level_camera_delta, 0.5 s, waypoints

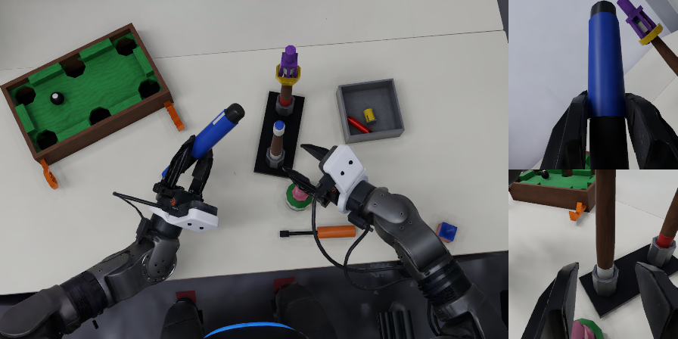R 68 846 246, -75 32 58, 62 5 78, 39. L -81 792 247, 39 -23 89, 73 67 -15, 27. Camera 946, 0 96 26, 100 0 0

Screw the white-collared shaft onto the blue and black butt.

R474512522502502493501 L500500500500500500473
